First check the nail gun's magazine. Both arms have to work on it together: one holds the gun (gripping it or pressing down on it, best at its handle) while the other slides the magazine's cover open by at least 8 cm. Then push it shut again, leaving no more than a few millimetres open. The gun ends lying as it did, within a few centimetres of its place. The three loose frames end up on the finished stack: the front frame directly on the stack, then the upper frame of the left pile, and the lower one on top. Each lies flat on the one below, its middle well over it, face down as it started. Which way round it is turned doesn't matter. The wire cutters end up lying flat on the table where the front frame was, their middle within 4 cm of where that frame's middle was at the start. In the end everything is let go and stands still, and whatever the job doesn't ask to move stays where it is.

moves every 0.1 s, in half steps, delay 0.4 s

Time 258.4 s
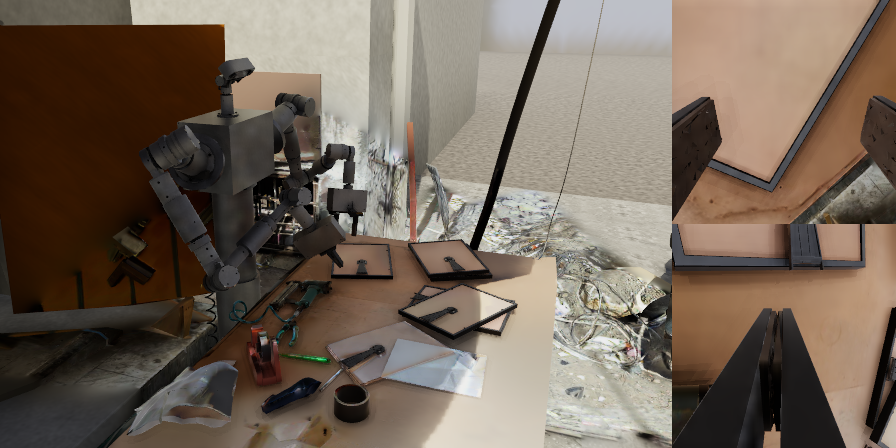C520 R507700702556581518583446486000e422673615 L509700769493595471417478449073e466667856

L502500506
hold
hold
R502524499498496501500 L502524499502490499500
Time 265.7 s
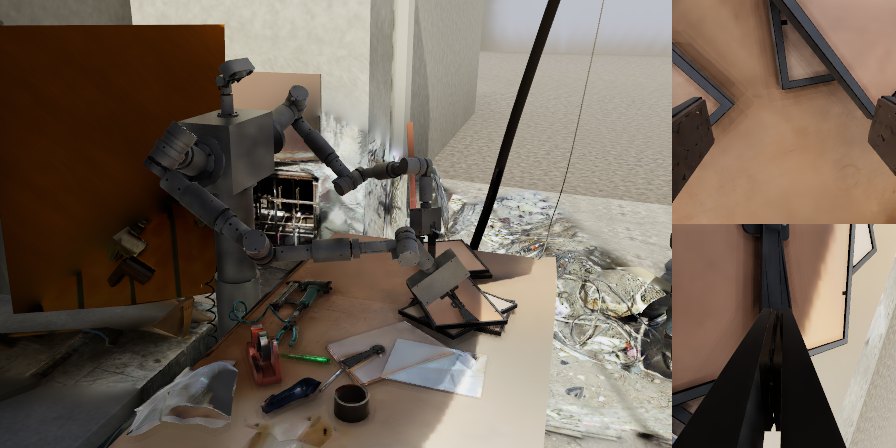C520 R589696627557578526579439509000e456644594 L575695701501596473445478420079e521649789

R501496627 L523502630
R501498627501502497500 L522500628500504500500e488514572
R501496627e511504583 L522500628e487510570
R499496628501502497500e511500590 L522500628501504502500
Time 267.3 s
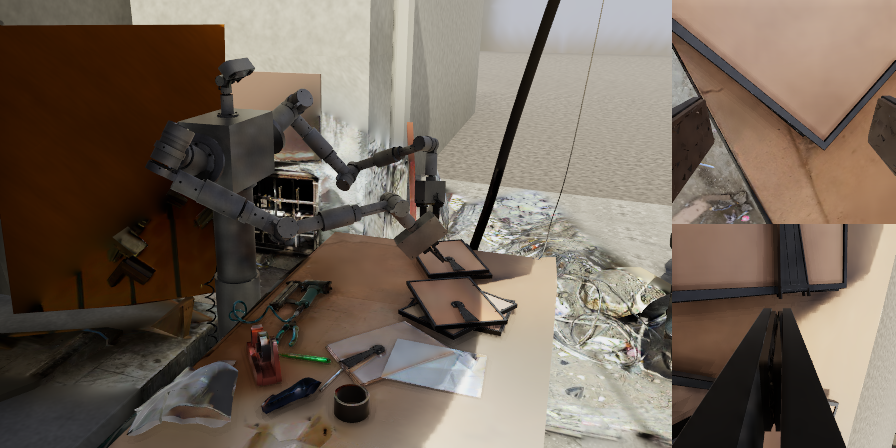C520 R589695702563574524576435502000e463646637 L588695777498596473436478426079e516656837

R499558498 L517554505500508500500
R500554500 L507554502
R500540500e490506520 L501542502
R498528501e491504522 L500530500
R498518507 L498520494
R501510515 L498512488
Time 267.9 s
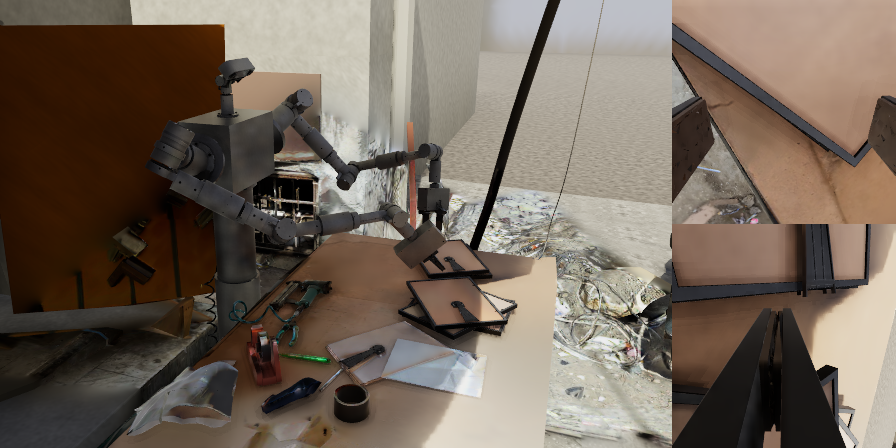C520 R589704701564573524575434501000e461647638 L591703779497596473432478430079e516656837

R502506516 L498506484
R503502516 L498502484
R505492520 L498496482
R504486522 L497490480
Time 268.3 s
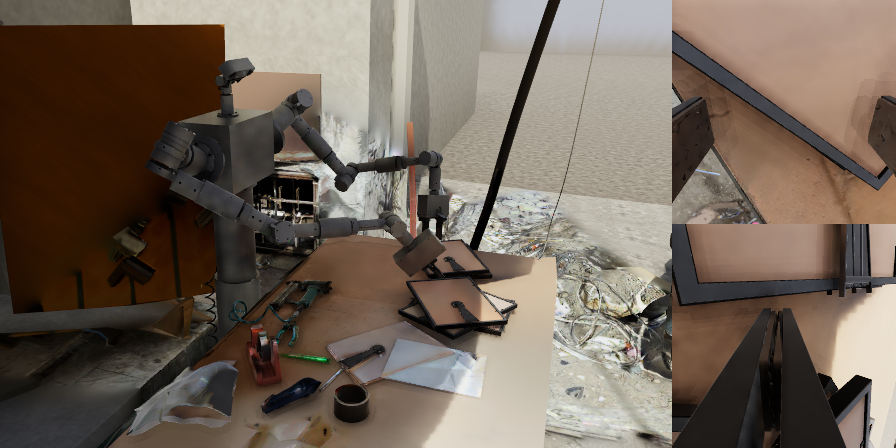C520 R588710702563574524576435501000e460648641 L591709778496596473432478430079e515657837

R500470513e497496516 L497472486
R500452506e495500510 L499456492
R500436506 L502438493
R501426508 L501426496
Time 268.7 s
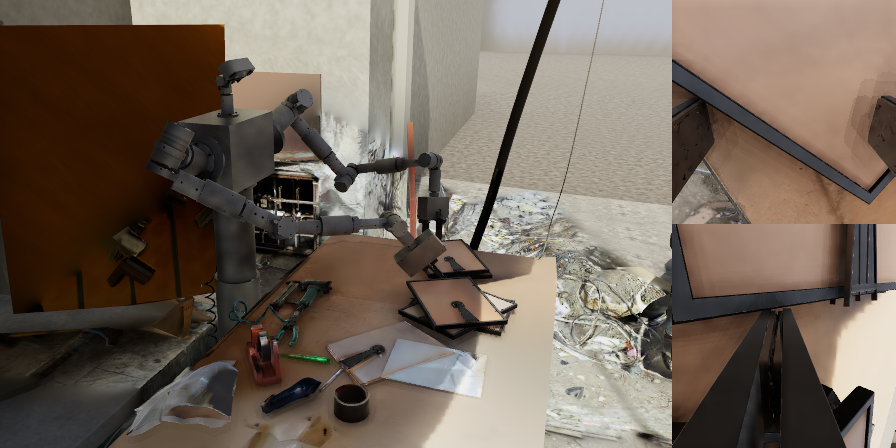C520 R589711704563574522576435503000e461646644 L591710776496597474433479429079e515657835

R500440506 L502440493
R500456506 L502458493
R500478506 L500480494
R502490506e498498511 L500494494
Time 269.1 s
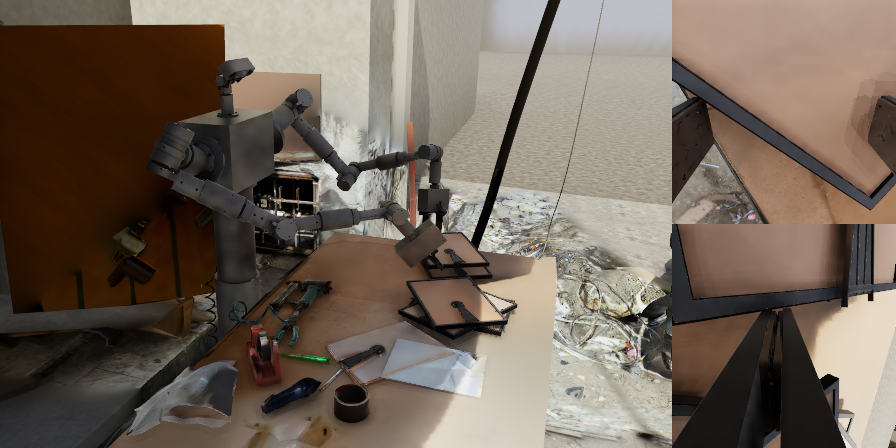C520 R589701704563575521576435503000e461646645 L591700776496597475434479428079e518655835

R500496506e498500511 L498498494
R499498509 L498498494
R499496509 L500500494
R500496506 L500500494
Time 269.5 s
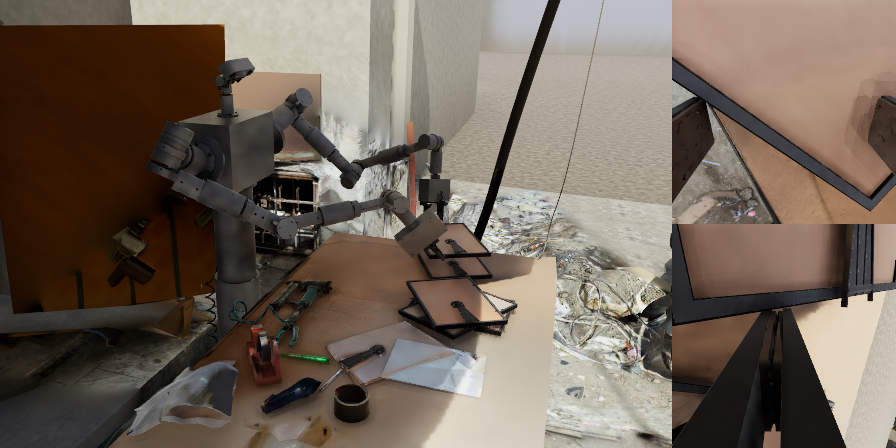C520 R590694704563575521576435503000e462645644 L591693776497597475434479428079e520653835

R500496506 L500498494
R500496506 L500498494
R500494487 L495498474
R498494471 L491498452497500499500
R498496448503496501500 L486498426497498499500
R497496433503494501500 L486498412
R498496411502496499500 L481496394497498499500
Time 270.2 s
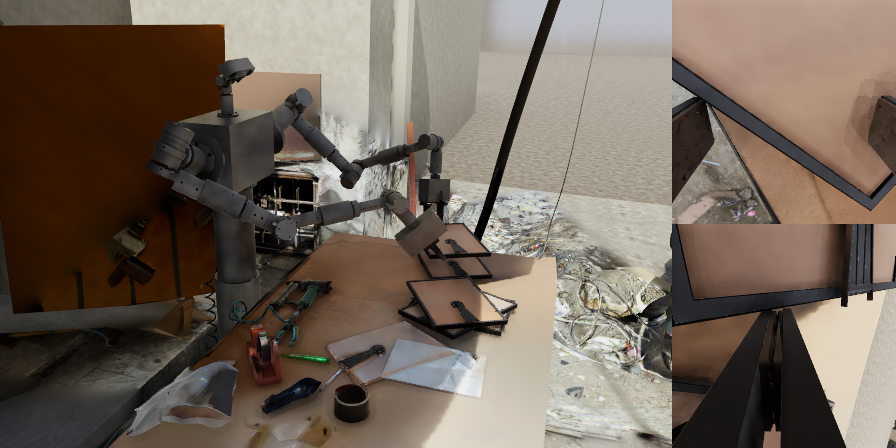C520 R590694703563575521576435503000e461646644 L591693776496597475434479427079e520653834

R496496399502494499500 L480496384497498499500
R495496391504494501500e480522450 L477496375497498499500
R496498389504494501500e483516451 L476496373497498499500
R497498395504494501500 L477496375497498499500
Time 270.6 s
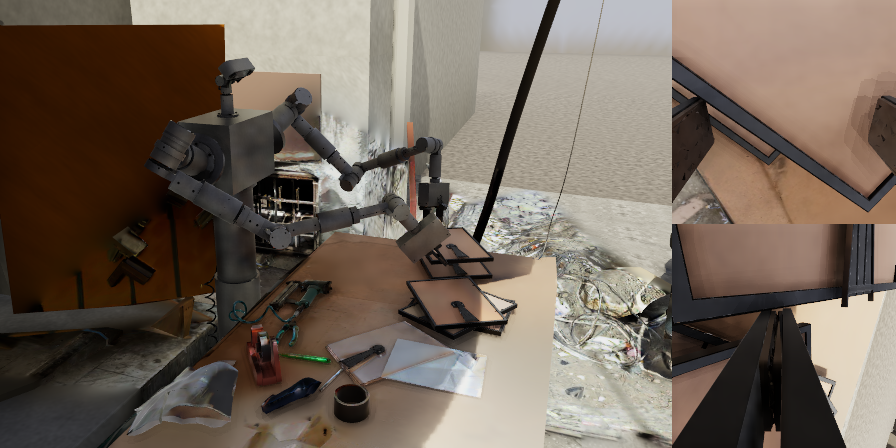C520 R589693689562575523576435506000e459649637 L589693762498597475438479425079e521654826

R497498391504494501500 L478496372497496499500
R497496395503494501500 L479496376497496499500
R496496393503494501500 L476494373497498499500
R497496395504494499500 L477492375497498499500
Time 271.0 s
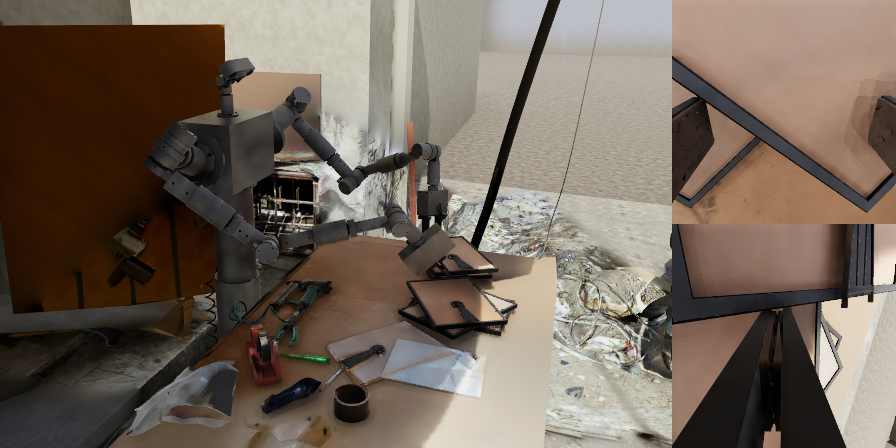C520 R588693665560575526576436510000e456653625 L584694738499597476442479421079e522653811

R497496391504494499500 L478494372497498499500
R496496399503494501500 L478494378497498497500
R498494405503494501500 L477492383497498497500
R498498422504496501500 L482496400497498499500
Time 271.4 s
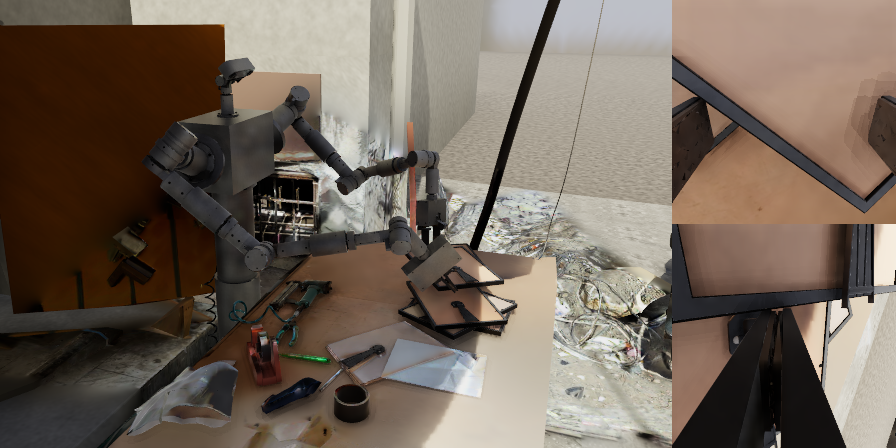C520 R588693641559575530575436514000e454653613 L580694713500597476446480418079e523649794

R497502437504496501500 L485498416
R499516462 L490514442
R500530483 L495528463
R499528498 L496528478
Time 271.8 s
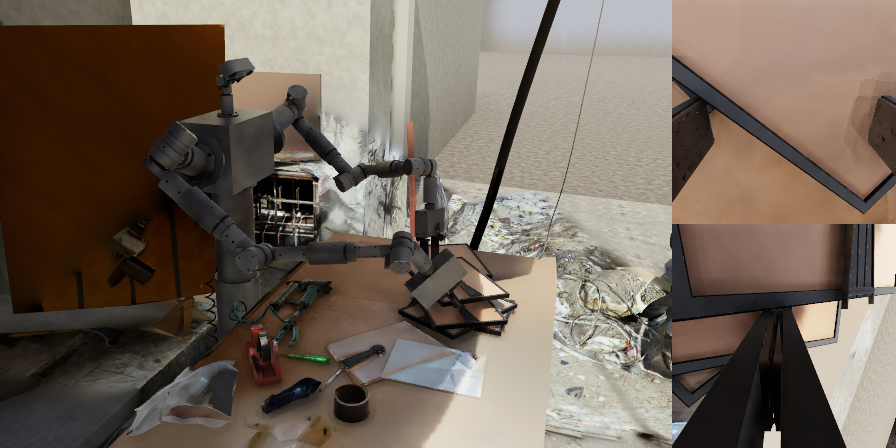C520 R587694619557575532575436518000e454649603 L576694690501597476450480416079e522642779

R499522503 L496520482
R500508506 L498508488
R499498509 L499500490
R500496511 L499498490
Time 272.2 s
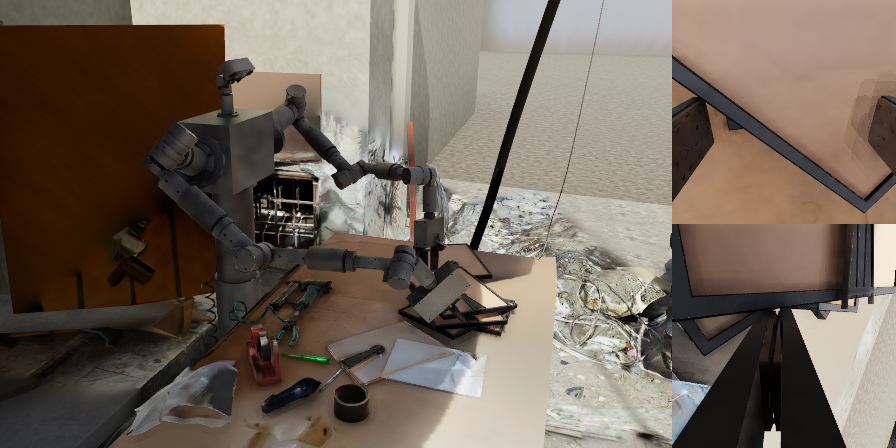C520 R586698610556575534574436519000e454648599 L575699681501597476451480415079e521638772

R500496511 L499496492
R499496509 L499496492
R499498509 L499498492
R500498511 L499498492
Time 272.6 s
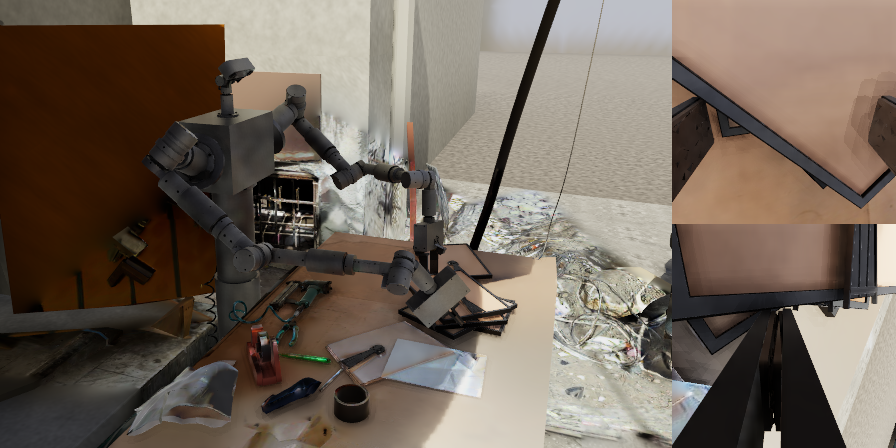C520 R586700609557575534574436519000e454648599 L575701680502597476451480415079e521638771

R500496511 L499496490
R501502491 L497500510
R503506471 L496502529
R503476480 L497478529
R504450486 L501456527
R503458539499504498500 L514462563500502500500
R502474589499508498500 L525474601500506500500
R500490619500506500500 L533492622500508500500
R499502628500508500500 L536502630500510500500
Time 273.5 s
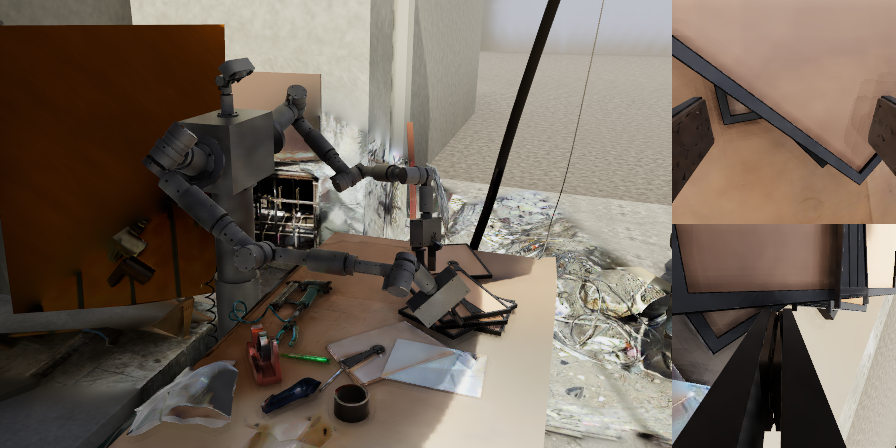C520 R586698608556575537575436518000e455647599 L573697682502596473447478418079e520642776

R498502632500508500500 L537508633500508500500
R499502628500508500500 L536506630500508500500
R501502629500508500500 L533504628502510499500
R501502629498506501500 L536504630502510499500
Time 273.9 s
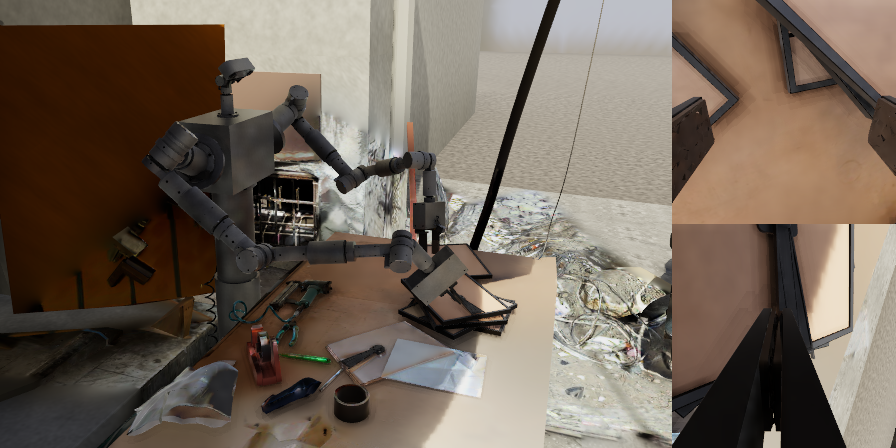C520 R587691626559574534575435512000e454650605 L578691702501596472443478421079e523647789

R501500629497506499500 L536504630500508500500
R500500632499508498500 L537504633500508500500
R499500630500508500500 L536504630501510502500
R501500629500508500500 L536502630500510500500e499496564
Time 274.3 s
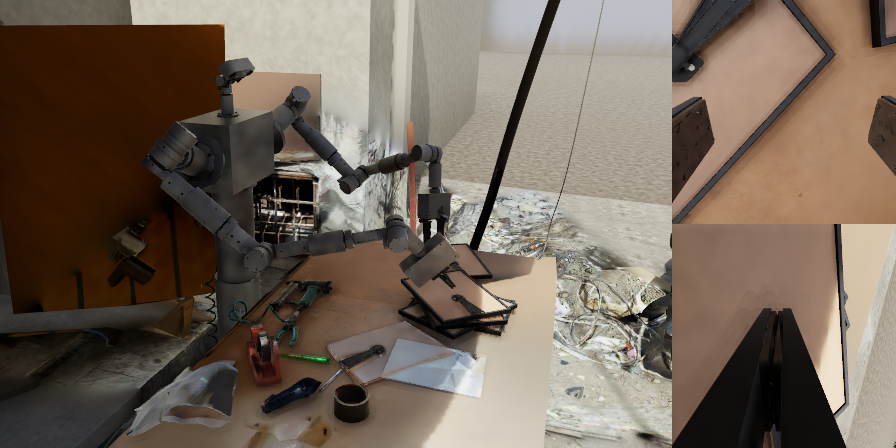C520 R587693653560574529576435507000e453654618 L585692730499596473436478426079e524651807

R501500621499506498500 L532500620500508500500e497496558
R500500613499506498500 L529504613500506500500
R500498578 L521504582
R500496553 L515500554500502500500
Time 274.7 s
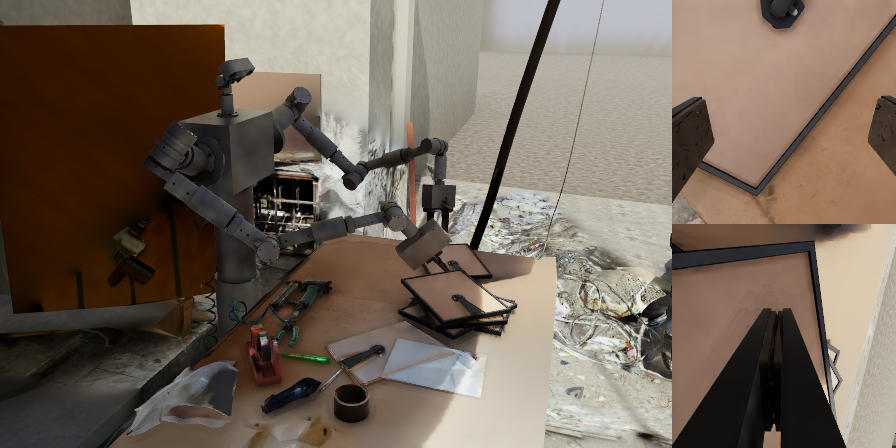C520 R588692681563574525576435502000e455653632 L593692757497596472430478432079e524651823

R501498525 L508500527
R501498508 L503498508
hold
hold
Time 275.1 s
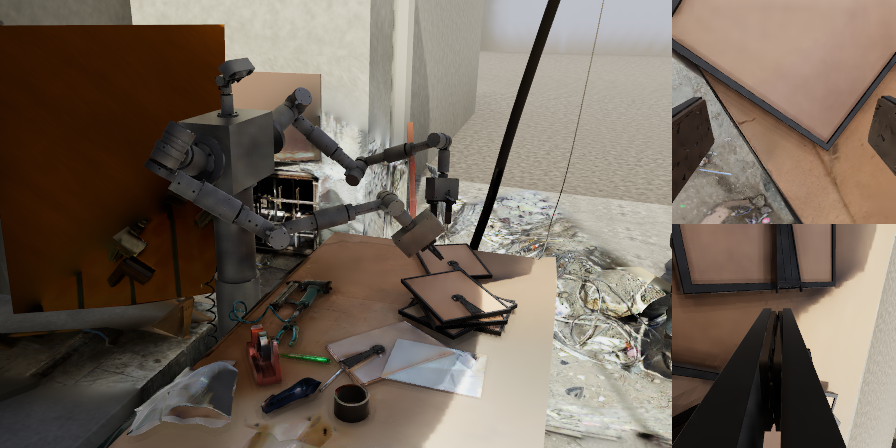C520 R587692702564573523575434500000e458650644 L599692778496596473428478435079e524650833

R501524496500504500500 L502526499500506500500
R503550490 L504550499500510500500
R501564496 L503562501500506500500
R499570498 L498570501
R498562501 L498564501
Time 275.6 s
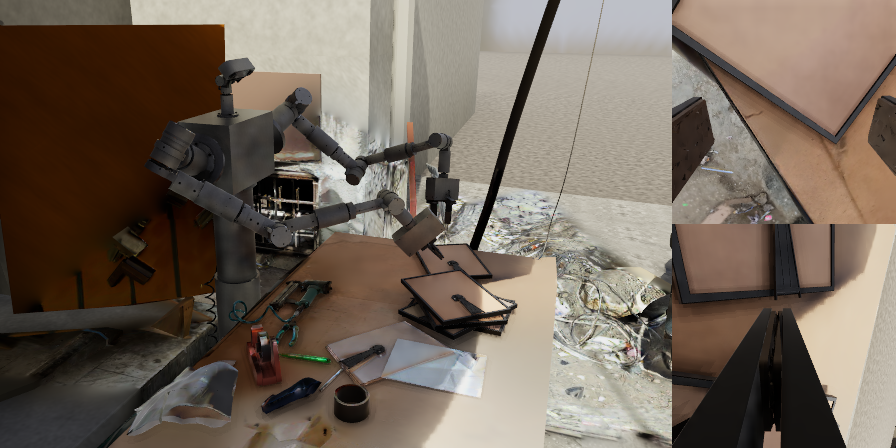C520 R588693703565573522575434499000e458649645 L599693780495596473426478436079e524650835

R498550501 L500550500
R500538500 L500536500
R500526500 L498526501
R502516506 L498518494
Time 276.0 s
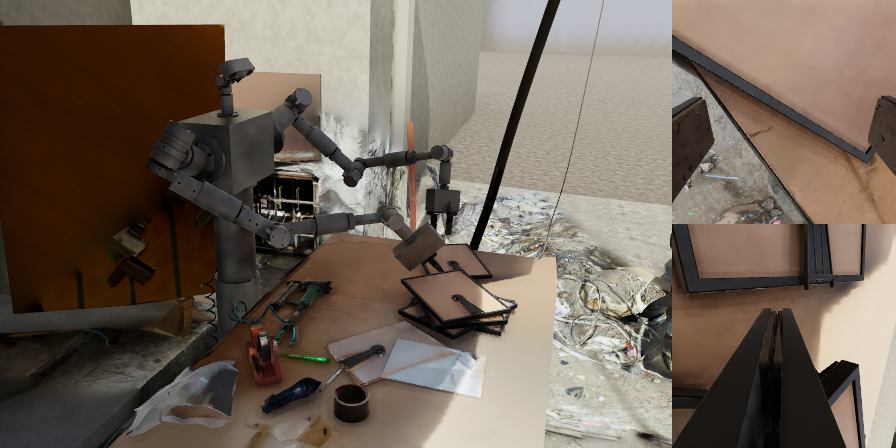C520 R588706701565573521575434498000e457650645 L600706780494596473424478439079e522651834

R505510513 L495512487
R503506516 L495506485
R504502518 L496502482
R505492520 L495496480
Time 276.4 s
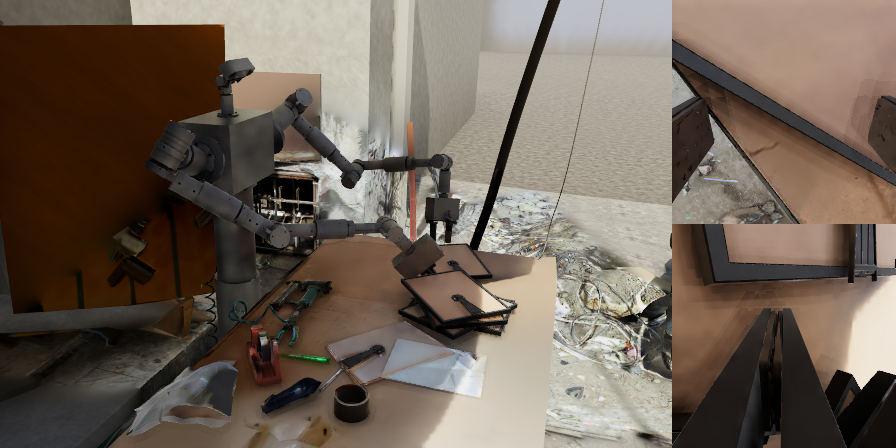C520 R588714701565573521575434498000e457649646 L600713780494596473424478439079e521653834

R505484521 L495490480
R503468514 L498472488
R500452506 L500454494
R502432506 L500432494
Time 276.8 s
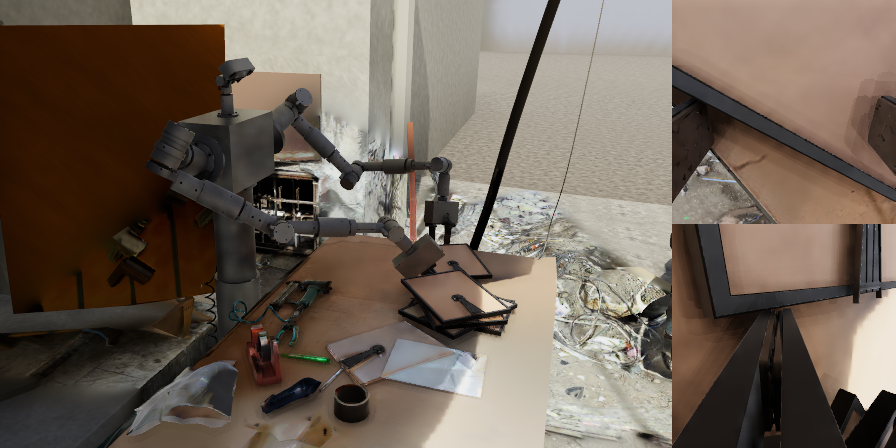C520 R589715704565574520575434499000e459647648 L598715778494596474425478438079e520654833

R502420506e496500508 L500422494
R502414506e499498509 L502416493
R500420506 L500420494
R500438506 L500440494
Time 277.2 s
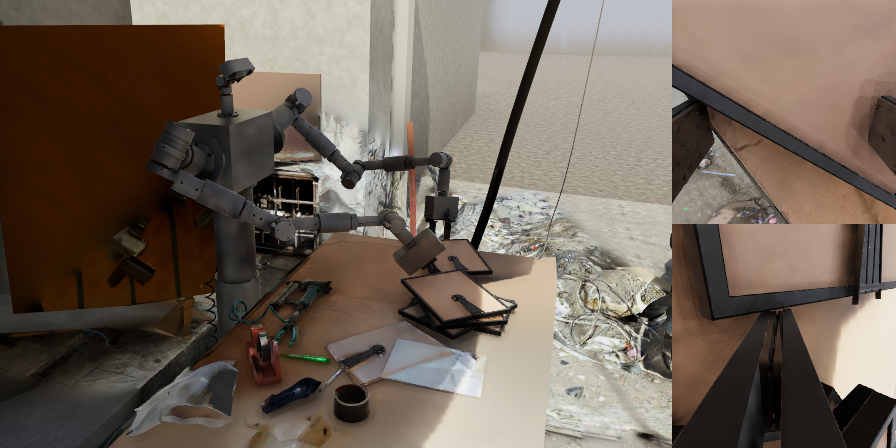C520 R589709704564575519576435500000e460646649 L598708778494597475426479436079e522652832

R500452506 L502456493
R500476506 L500478494
R500490506 L500492494
R500498506 L498500494
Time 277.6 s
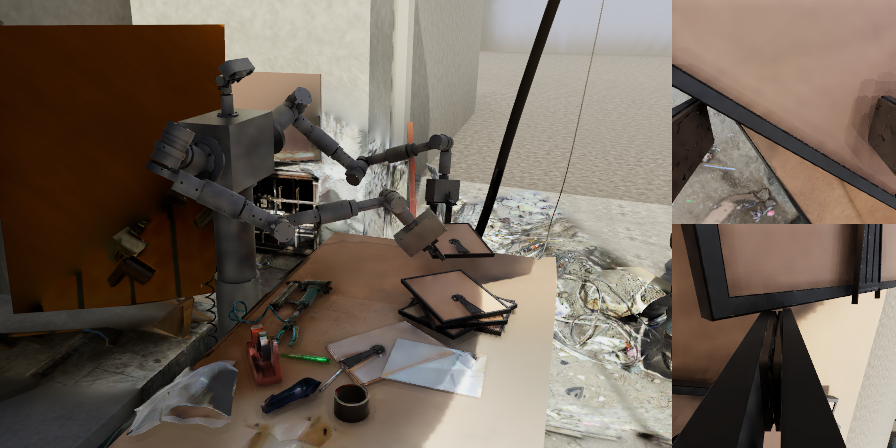C520 R589693704564575519576435500000e460646649 L598692778494597475426479436079e525649832

R500498506 L498498494
R500496506 L500498494
R500496506 L500500494
R500496506 L498498494
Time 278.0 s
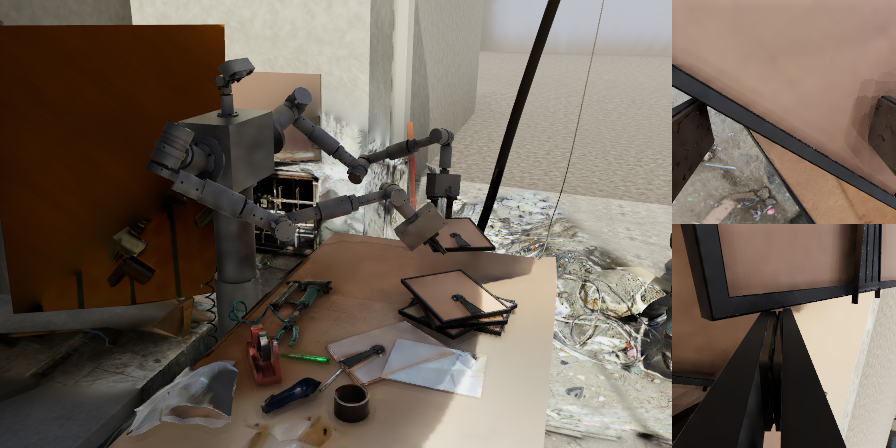C520 R590689704564574519576435500000e460645649 L598688778494597475426479436079e527647832

R500496506 L498498494
R500496506 L500500494
R500496506 L500500494
R500496506 L498498494
R500496506 L498498494
R500496506 L500500494
R500496506 L500500494
R500496506 L498498494
R500496506 L498498494
R500496506 L500500494
R500496506 L500500494
R500496506 L498498494
R500496506 L498498494
R500496506 L500500494
R500496506 L500500494
R500496506 L498498494
R498498507 L498498494
R498498507 L500500494
R500496506 L500500494
R500496506 L498498494
R500496506 L498498494
R500496506 L500498494
R500496506 L500500494
R500496489 L492498473
R500494470502496499500 L487496452500500500500
R498494448502494499500 L481498428500498500500
R498496429504494501500 L477498411497496499500
R497498408504492501500 L473498393497496499500
R496498399503490501500 L471498383497494499500
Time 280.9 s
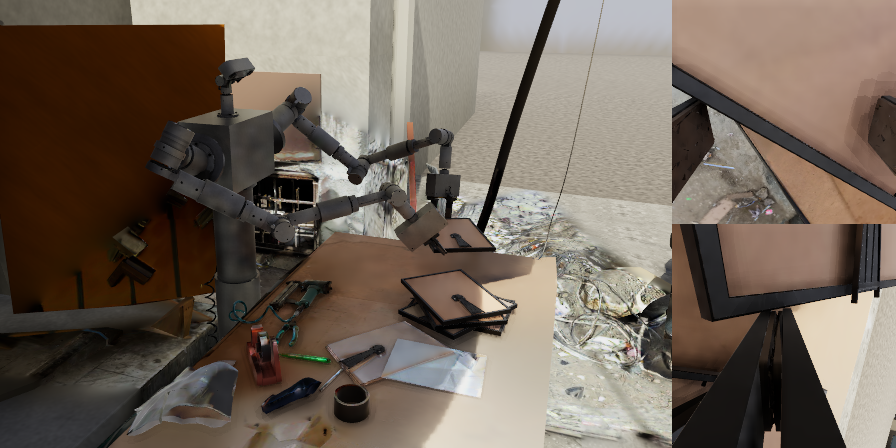C520 R590689701564575519576435501000e460646647 L598688775494597475427479435079e527648830

R496498393503492501500 L468496375497494499500
R496496393504492499500 L467496376497494499500
R496496393504490499500 L468496375497496499500
R495498389504490501500 L468498374497496499500
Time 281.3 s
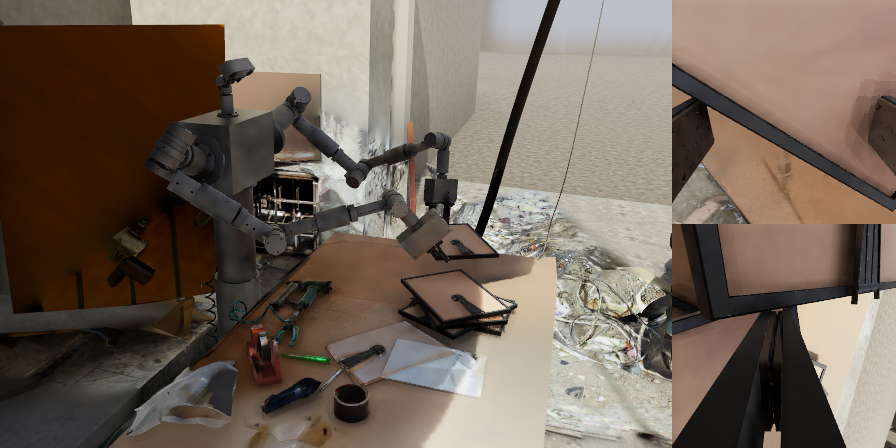C520 R589688684562575523576435506000e458651637 L593688757496597476432479430079e526649820

R496496393503490501500 L468496375497494497500
R495496391503490501500 L467496372497494499500
R495496391504490501500 L467494372497494499500
R497496391504490501500 L466492370497494499500
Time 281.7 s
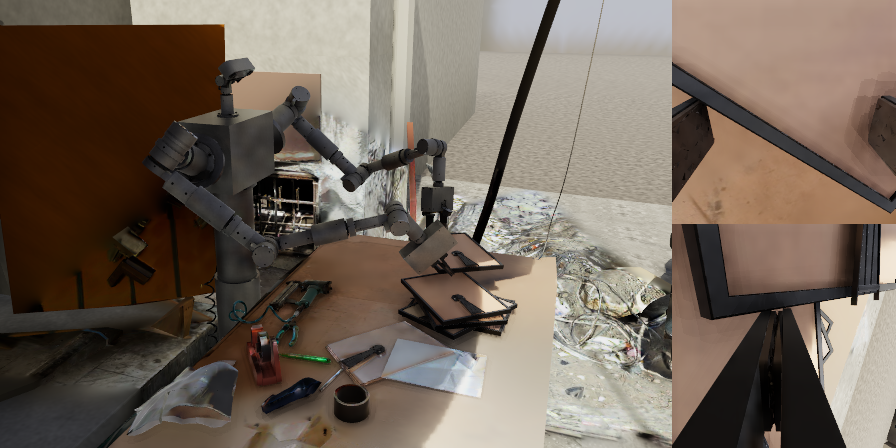C520 R588688659560575528575435511000e455653624 L587689733498597476437480425079e526649805

R496496399503492501500 L467494378497494499500
R496494406504492501500 L471494383497496497500
R498498422504492499500 L475496401497498497500
R499502437502494499500 L478500414497498499500
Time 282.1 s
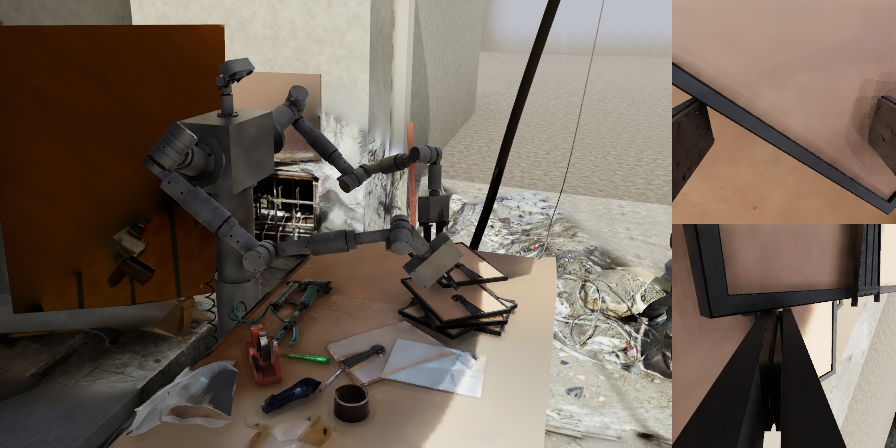C520 R587688635558575533574435518000e455651611 L581689708500597476444480420079e524646789

R498516465 L486516441
R498530484 L492528465
R497528497 L497528480
R497520503 L498520482
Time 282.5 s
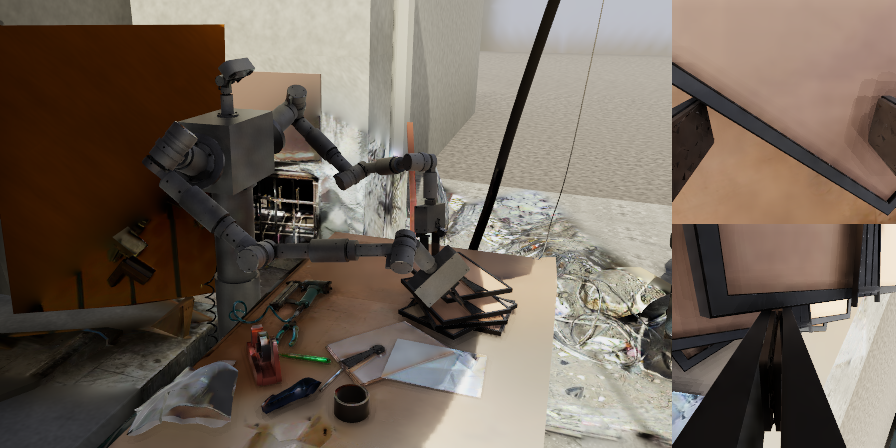C520 R586689614555575536573435522000e456647602 L576690687502597476449480416079e522640776

R500508506 L498508488
R501500508 L499498490
R500498511 L499496490
R500496511 L499496490
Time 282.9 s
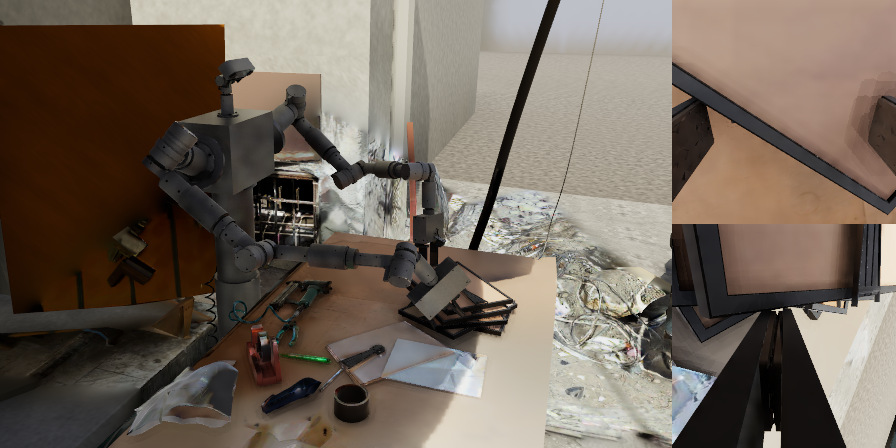C520 R586694609555575536573435523000e456646600 L574696681502597476450480416079e521638771

R499496509 L499496492
R499496509 L499496492
R500498511 L499498490
R501498510 L499498490
R500498511 L499496492
R500496511 L499496492
R500496511 L499496492
R499496509 L497496492
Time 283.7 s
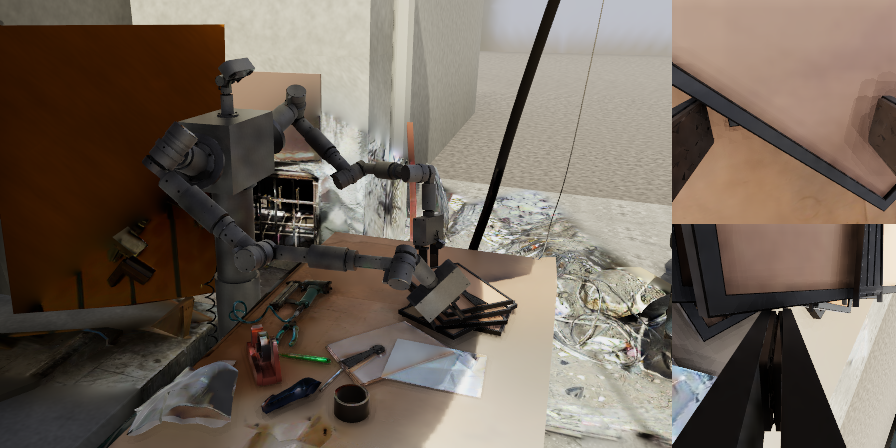C520 R586695608555575537573435523000e456646600 L574697681502597476449480416079e521638771

R499496509 L497496491
R500498511 L499496490
R500498511 L499498492
R500496511 L499496492
R500496511 L499496490
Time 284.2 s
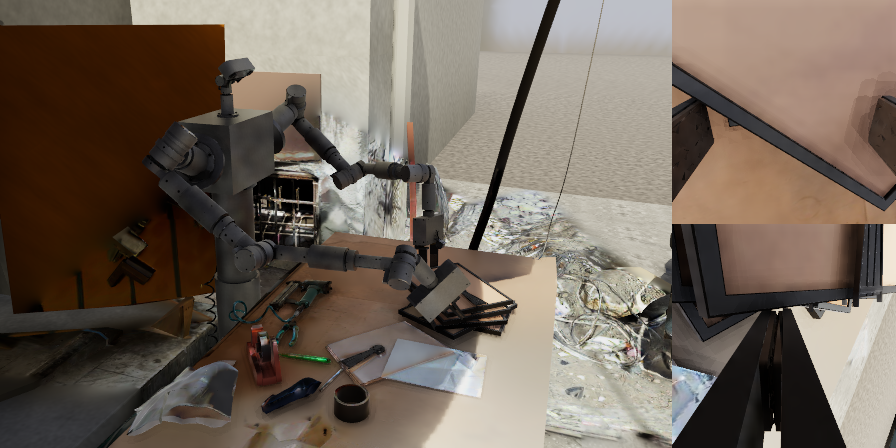C520 R586695608555575537573435523000e456646600 L574697681502597476449480416079e521638771

R501498510 L499498492
R499498509 L499498492
R499496509 L499496490
R500496511 L499496490
R500498511 L499496492
R501504491 L498500511
R502508470 L496502531
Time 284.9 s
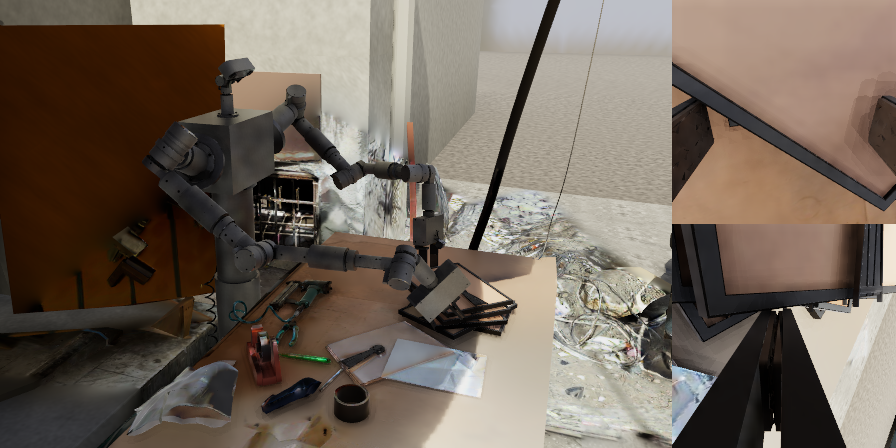C520 R586695608555575537573435523000e456646599 L574697681502597476449480416079e521639772

R500482477 L495492523
R497456480 L499484515
R455460488503502509514 L501470515
R411478495506506517508 L501462521
R387502500507508519507 L502468542501500496500
R376518504507508521506 L504476558502502495500
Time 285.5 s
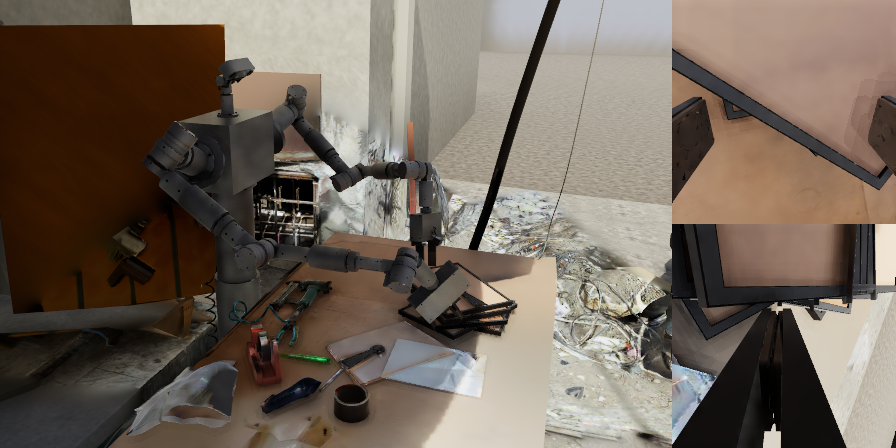C520 R585693607554574540573435522000e456645598 L572694682502596473446478419079e520642775

R377516506505506521510 L505486568504502494500
R375516506506506523508 L505494575506502492500
R374518504508508523510 L503494575504504492500
R377514508507508521508 L505496575504504494500
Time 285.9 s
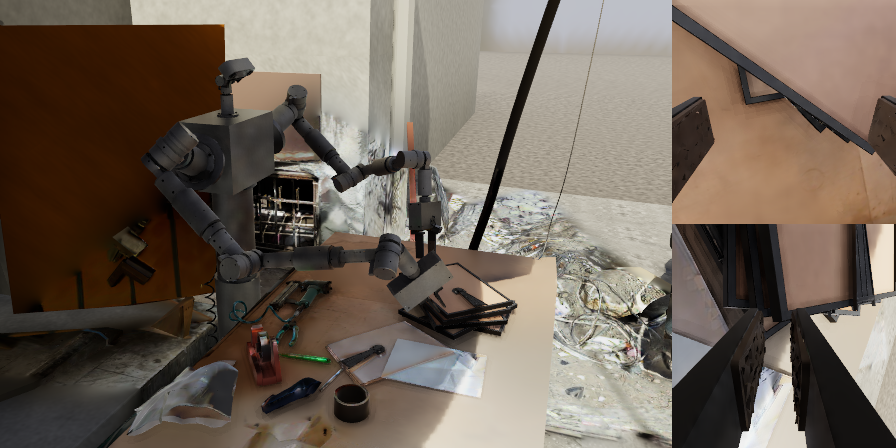C520 R568688606548578541581443515014e446652595 L573686689503596473445479419079e521644779

R377516508507508521510 L506496576504502494500
R375516506507508521508 L506494576504502494500
R377516506506508523510 L505494575504504494500
R375514506506508523509 L504494577506504492500
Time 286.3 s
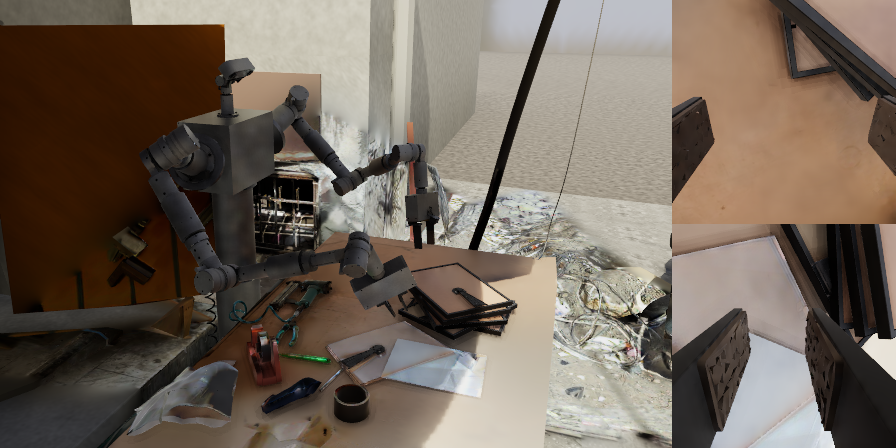C520 R541691607537583542590457507029e431661593 L574684704508597476442484420079e520649788

R375514506507508521511e418516495 L504494577506502492500
R375516506508508523508e416512496 L505494573504502494500
R373516507508508523510 L505494568504504494500
R375514506507508521508 L503496563504502494500
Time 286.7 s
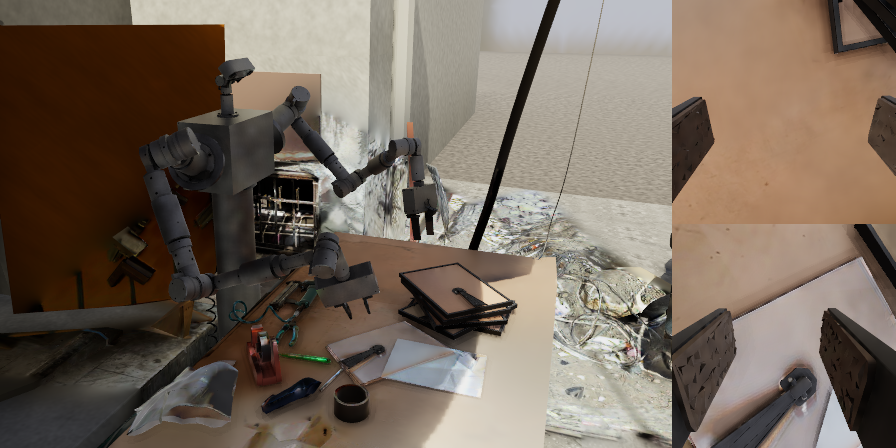C520 R514694609525586545596472499044e416667594 L575682720512597478439490421079e519654799

R388512506507508519509 L504496552502502495500
R396514505507506519507 L502496542
R427508505505504513500 L502498529501500497500e490508514
R450506503503504509500 L502498523
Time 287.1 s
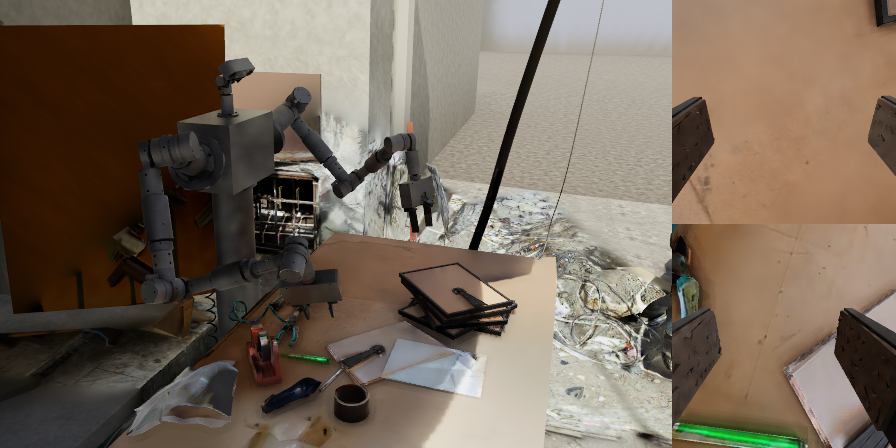C520 R488696611514586549599488492060e399670594 L576681735517597481437496422079e518657809

R477502502 L500500511
R494502500
hold
hold
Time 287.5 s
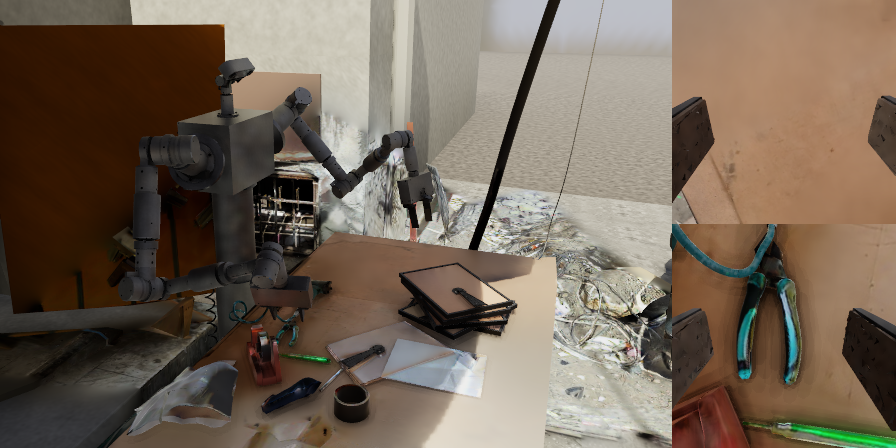C520 R469698612507585552599500488068e386671597 L576680743519597483436499423079e517658814

R503520514
R506540528500498500500
R505552537
R506556536500498500500
R504546530
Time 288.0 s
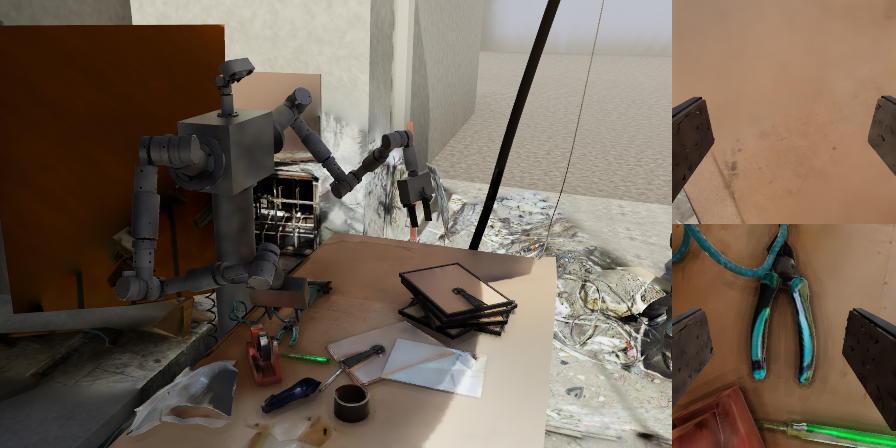C520 R467699612506585552599501487068e384671598 L576680744520597483436499423079e516658815

R501540527
R500530519
R501522515
R501510508500498500477
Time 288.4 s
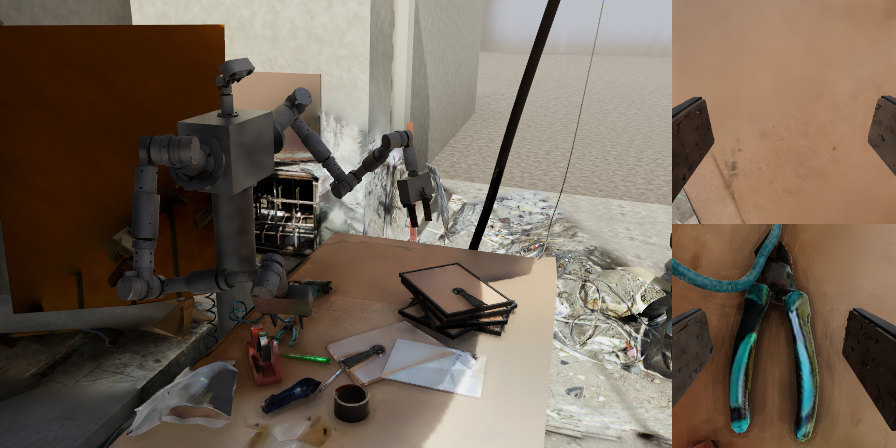C520 R469709619506585552599500488068e382672602 L576680744519597483436499423079e516658815

R499502503500498500477
R500500500500500500492
R500500500500500500494
R500500500500500500494
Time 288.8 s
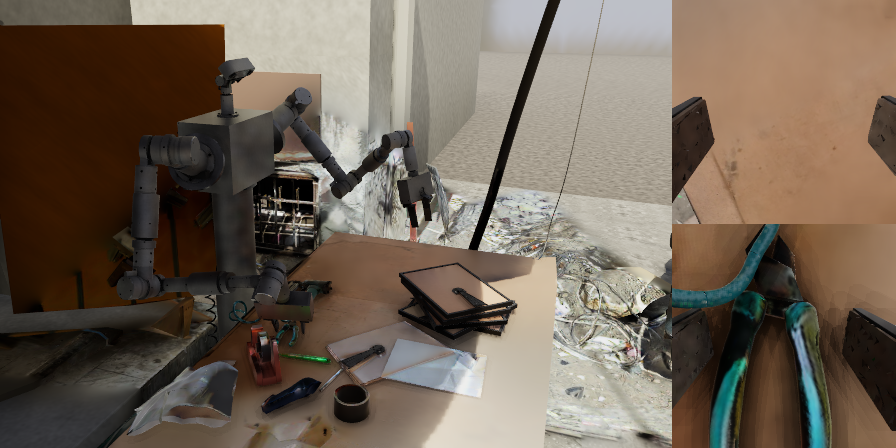C520 R469714623506585553599500489061e381673605 L576680744520597483436499423079e516658815

R500500500500500500494
R516500492500500500504
R534498483
R542480481
R541466483
R532444489
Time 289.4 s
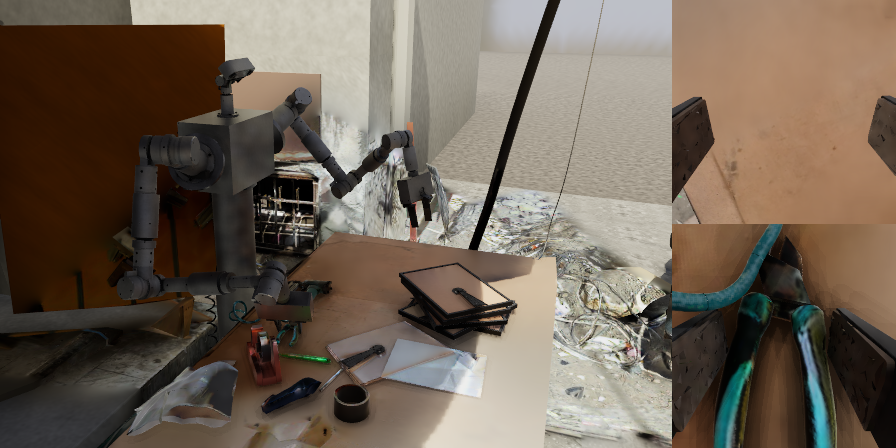C520 R469715623505585553599501489052e382673605 L576680744520597483436499423079e516658815

R524428496
R516442498
R510462499
R504482499
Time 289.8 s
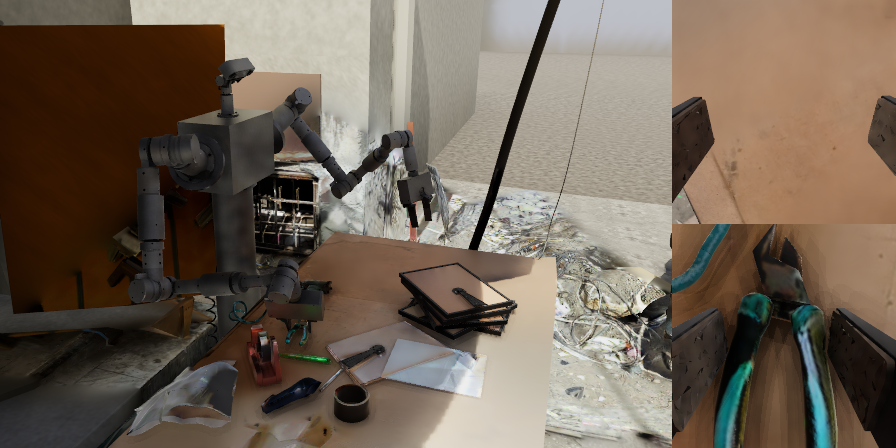C520 R477710620505585552599501489052e390673602 L576680744519597483436499423079e516658815

R503494501
hold
hold
R508498523
